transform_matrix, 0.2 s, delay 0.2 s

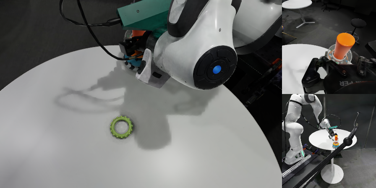R 458 -244 125, -25 -76 -60, -96 30 2, 82. Camera 729 62 573, -30 -32 -90, -75 66 1
matrix: -0.164 -0.955 -0.246 0.458 -0.579 0.295 -0.760 -0.244 0.799 0.018 -0.601 0.125; gripper: 0.082

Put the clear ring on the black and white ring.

matrix: -0.194 -0.950 -0.244 0.457 -0.569 0.312 -0.761 -0.246 0.799 -0.009 -0.601 0.109; gripper: 0.042
